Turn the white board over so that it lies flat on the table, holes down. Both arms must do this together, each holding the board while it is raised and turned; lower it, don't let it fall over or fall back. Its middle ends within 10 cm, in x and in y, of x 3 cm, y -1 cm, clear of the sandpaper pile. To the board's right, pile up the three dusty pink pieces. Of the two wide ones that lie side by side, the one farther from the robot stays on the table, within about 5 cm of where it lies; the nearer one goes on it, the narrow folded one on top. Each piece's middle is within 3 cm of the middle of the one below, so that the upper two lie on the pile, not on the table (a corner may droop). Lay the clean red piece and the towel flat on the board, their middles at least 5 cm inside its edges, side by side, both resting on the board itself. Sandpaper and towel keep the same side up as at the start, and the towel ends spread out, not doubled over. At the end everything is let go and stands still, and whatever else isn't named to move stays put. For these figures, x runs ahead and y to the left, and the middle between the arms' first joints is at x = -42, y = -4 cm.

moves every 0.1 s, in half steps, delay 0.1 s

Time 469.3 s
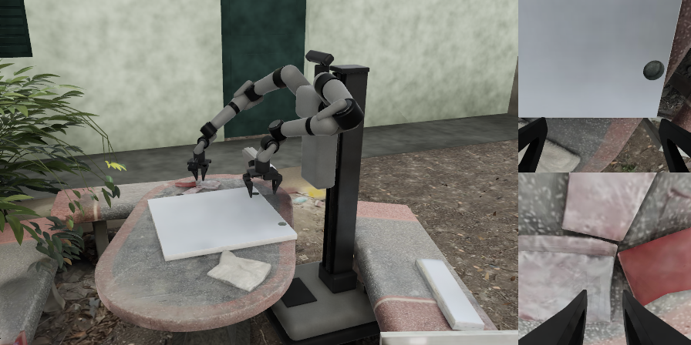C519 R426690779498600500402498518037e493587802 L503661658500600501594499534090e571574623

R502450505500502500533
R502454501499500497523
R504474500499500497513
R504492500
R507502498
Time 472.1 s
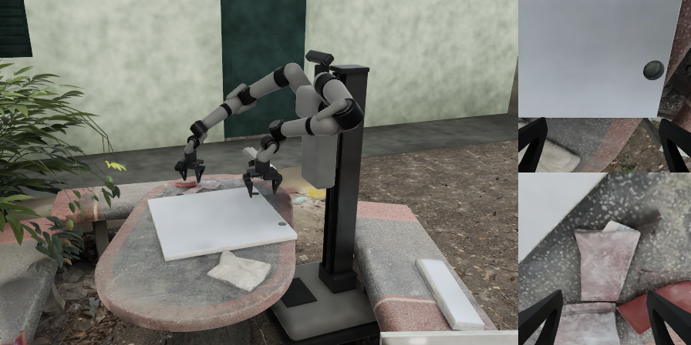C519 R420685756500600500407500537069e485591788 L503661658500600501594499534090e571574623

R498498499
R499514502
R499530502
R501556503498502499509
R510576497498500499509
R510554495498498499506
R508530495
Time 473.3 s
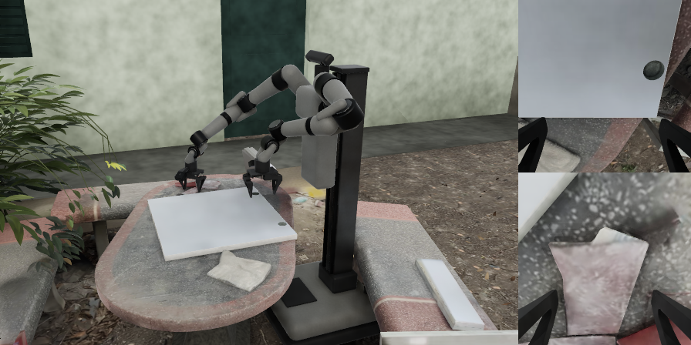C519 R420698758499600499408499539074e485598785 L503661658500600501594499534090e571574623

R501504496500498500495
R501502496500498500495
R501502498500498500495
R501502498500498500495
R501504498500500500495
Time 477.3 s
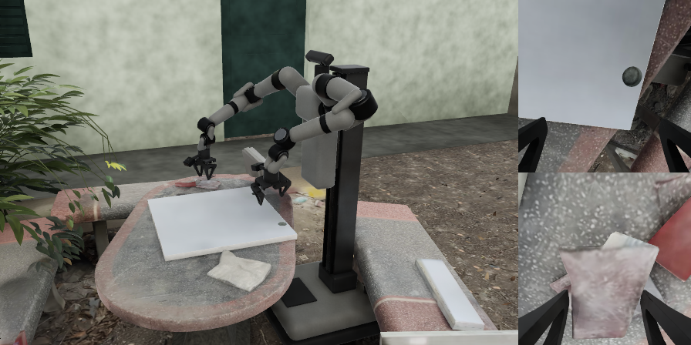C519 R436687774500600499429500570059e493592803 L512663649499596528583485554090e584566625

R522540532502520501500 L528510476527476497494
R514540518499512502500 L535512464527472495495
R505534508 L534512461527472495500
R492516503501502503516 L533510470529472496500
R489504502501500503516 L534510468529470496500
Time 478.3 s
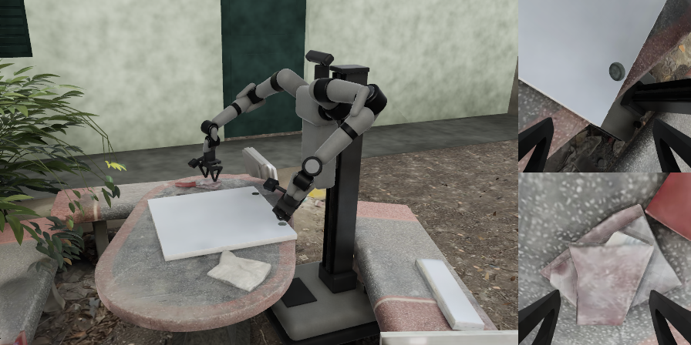C519 R440687776500600499435501576073e495591807 L525668636479571567552450569077e590564626

R492454503 L534516477532472495500
R494474504 L534516479531474497500
R496490505 L531516480531474497500
L531518480530472494500
L530518483531472497500
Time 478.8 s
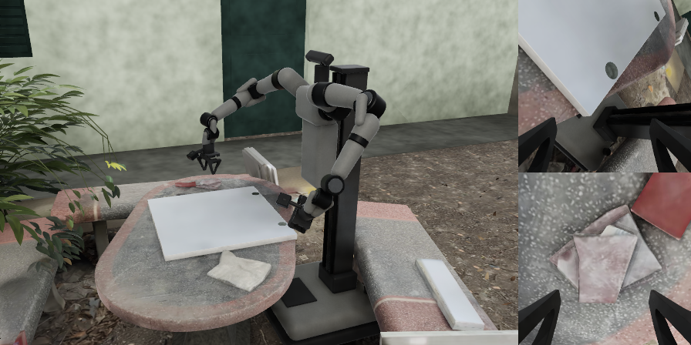C519 R438681777499600499435500576073e496587808 L533671629463552577533431564074e589569625

L530516483531474497495
L532520484531474497495
L527520485531472497495
L526520486529472496500
L526520486531474497500
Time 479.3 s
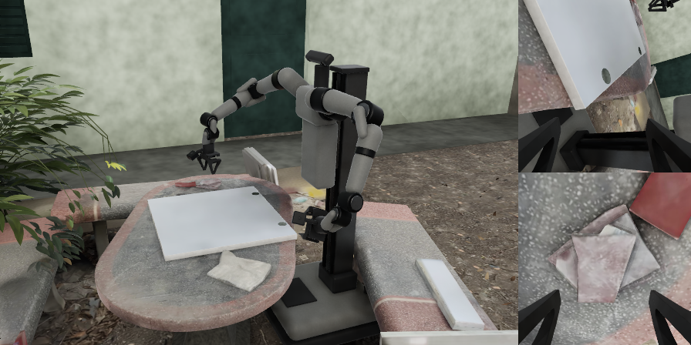C519 R438681777499600499435500576073e496587808 L539675624445533577518415549067e587578623

L526522486531474497500
L526526488531472497500
L522524491531472497500
L524530494531472497495
L522534498530472499495
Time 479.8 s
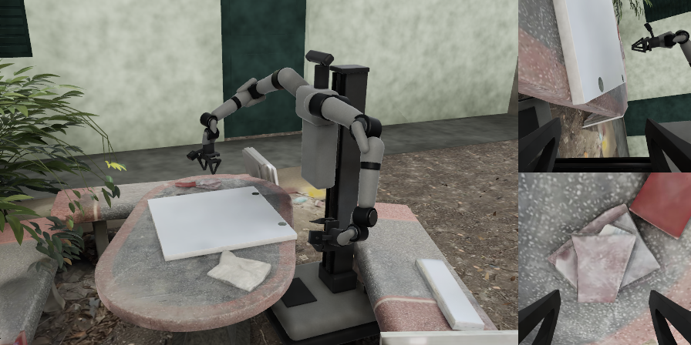C519 R438681777499600499435500576073e496587808 L546680621428515568507404528065e587589623

L519540512530474499495
L516546521531474497500
L507544533525478497500
L499536536518484498500
L496528533513488499500
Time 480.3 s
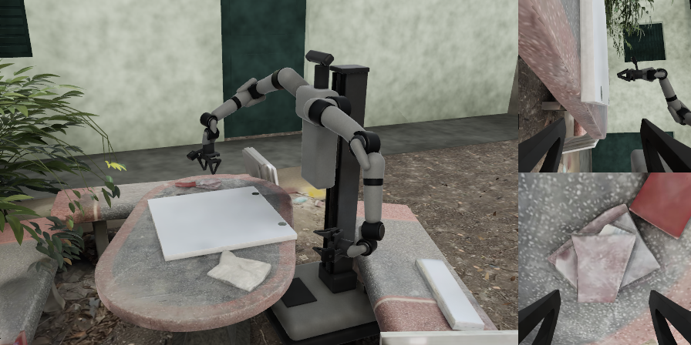C519 R438681777499600499435500576073e496587808 L548690626416502554502400507060e588601625

L496524528509490499500
L499520525509492499500
L499516521507496498500e516514504
L498512516e516508502
L502512518
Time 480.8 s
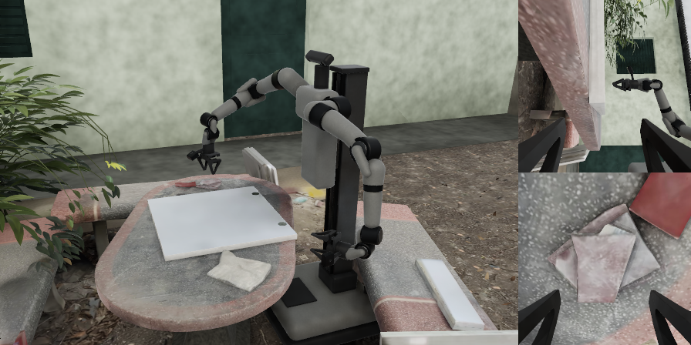C519 R438681777499600499435500576073e496587808 L545693630413498549503400501060e589605626

L510512514
L503508514
L501508513501500498500
L501508515
L500508511
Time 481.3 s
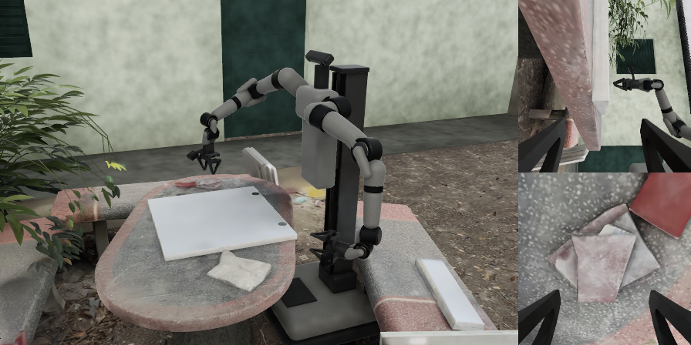C519 R438681777499600499435500576073e496587808 L547695632413500549500400501060e590606626

L501506509
L500504506
L500502504
L500502504
L500502504
hold
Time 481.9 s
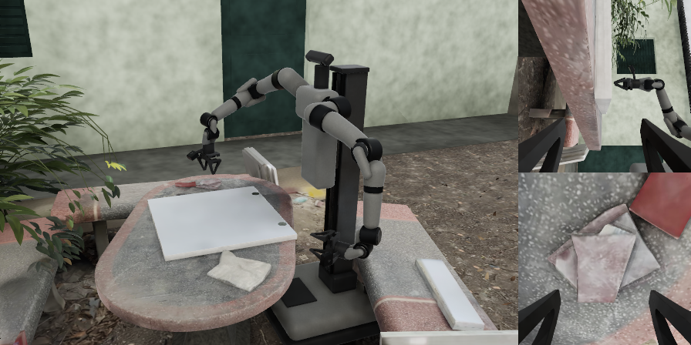C519 R438681777499600499435500576073e496587808 L547696633413500549500400501060e590606626

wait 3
R493498491497494501500
R487494482495488502500
R475490465490476505486
R461484451484468509486
R454484442483464511481
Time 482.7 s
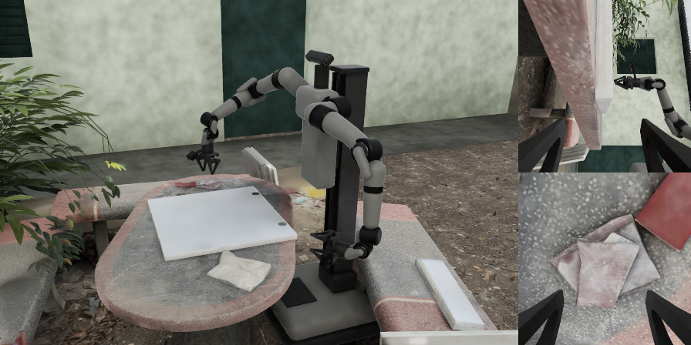C519 R435680773497600493425502566058e495587808 L547696633413500549500400501060e590606626

R456488441484464509490
R458494441482464508484
R458496448484466509490
R458500452485466507484
R460502448485464507489
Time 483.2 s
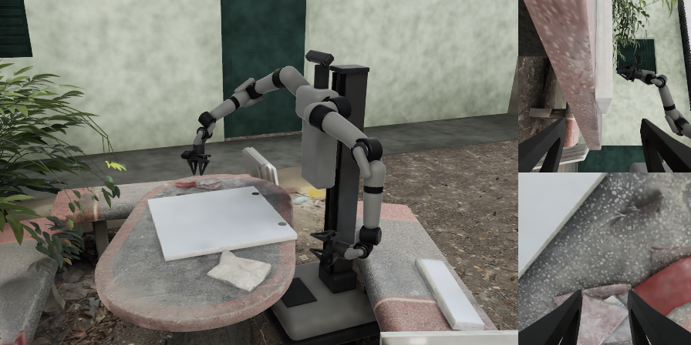C519 R425679759495597477408505539033e493588804 L547696633413500549500400501060e590606626

R460506447484466509483
R463506450484470509489
R472506466490480505495
R481510476495482502493
R481508476494482504493
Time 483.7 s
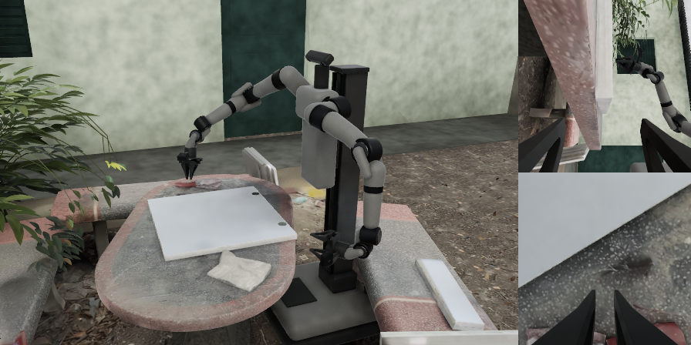C519 R418681749497594466401502516011e490592800 L547696633413500549500400501060e590606626

R481506476492484503500
R486506482495488502500
R487508489497490503500
R491502490497494501500
R492502493497496501495
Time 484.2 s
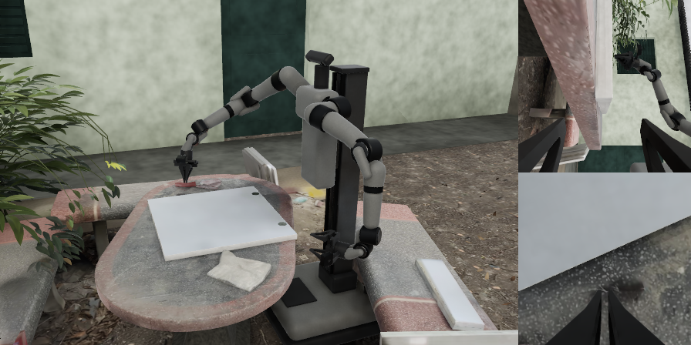C519 R415682744498592461400500507003e488596797 L547696633413500549500400501060e590606626

R491502495497494501495
R489504494497492501500
R492504493497494501500
R493504491497494501500
R493502495
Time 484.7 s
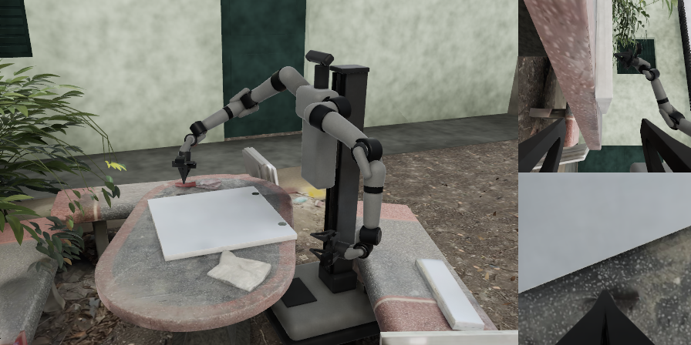C519 R413683742499591459400500502000e488597795 L547696633413500549500400501060e590606626

R496500500
hold
hold
hold
hold
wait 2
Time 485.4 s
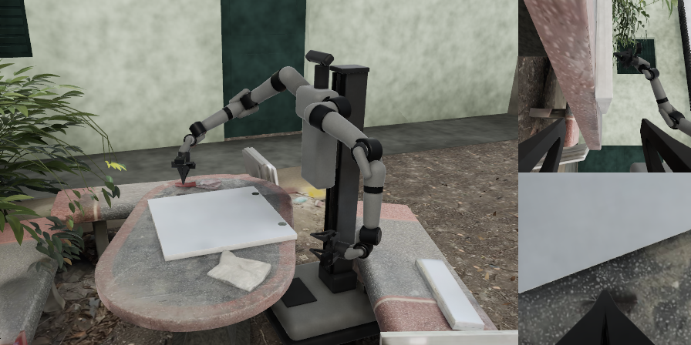C519 R413683742499591459400500501000e488598794 L547696633413500549500400501060e590606626

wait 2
R501514498
R502528494
R506550489
R509566486
R507550488
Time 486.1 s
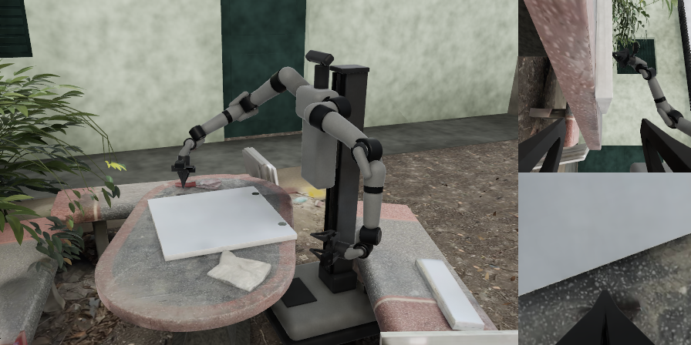C519 R413691741499591459400500501000e487601792 L547696633413500549500400501060e590606626

R505530493
R501514485
R503506475
R509504465
R513504464
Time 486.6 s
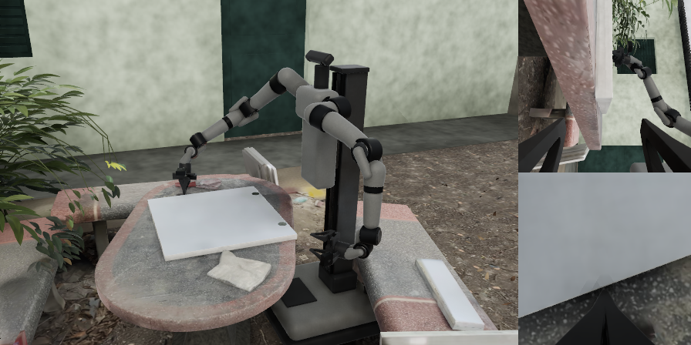C519 R414696738499591460400500502000e487605789 L547696633413500549500400501060e590606626

R516502459
R520500448
R522498436496496500500
R528498425494494500500
R531498418493492497500
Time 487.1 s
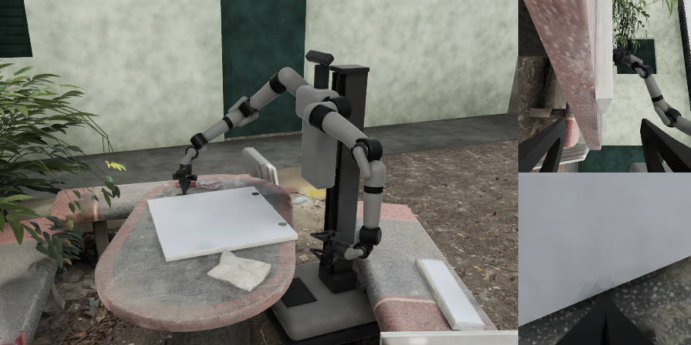C519 R415696734496593463400497504000e487605788 L547696633413500549500400501060e590606626

R536498417491492495500
R534498421491494495500
R534500427493494497500
R533500429493496497500
R535502430493496495500
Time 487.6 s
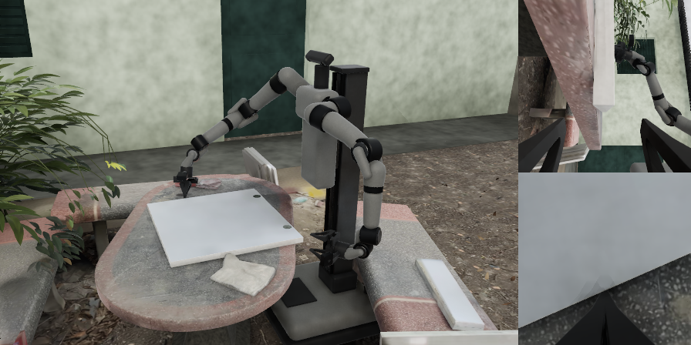C519 R417696726495592462400497504000e486606786 L547696633413500549500400501060e590606626

R525498456493494495500
R517494483493494495500
R510474502493494495530
R504454512495496496530
R499436515499498497540
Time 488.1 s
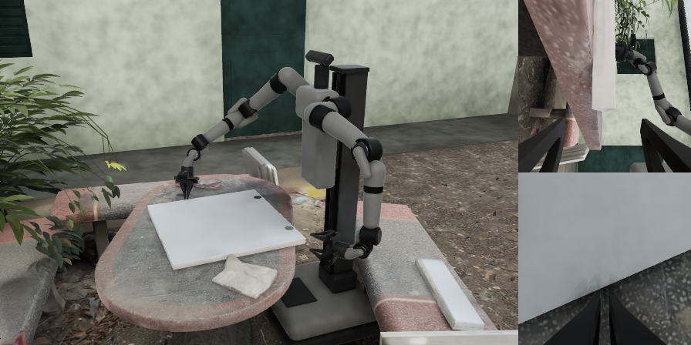C519 R419692725499591459400499501025e486604787 L547696633413500549500400501060e590606626

R493424519500500500536
R494450515500502500524
R499486515502502501510
R509506505
R510508502
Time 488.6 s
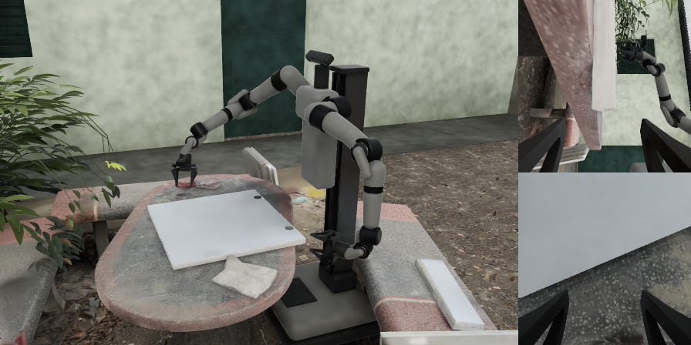C519 R417682727498591459400498501059e486598791 L547696633413500549500400501060e590606626

R507504498
R507504498
R507504498
R504502500
hold
